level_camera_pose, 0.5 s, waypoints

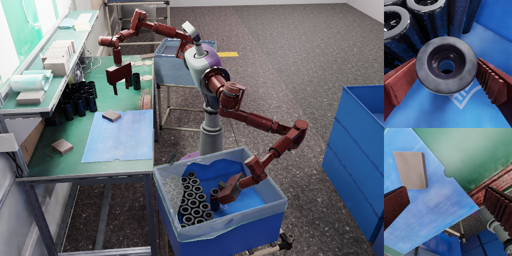R -425 963 1814, -1 100 0, 58 0 81, 86. L 119 1204 1179, -61 72 34, 48 0 88, 66. Base. Camera 1119, 0 56 83, 100 0 0
R394741704499600500558500581086 L530801545439572534548500588066 B500500500

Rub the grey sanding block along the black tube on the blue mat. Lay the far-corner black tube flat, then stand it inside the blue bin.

L532798544439572534548499588066
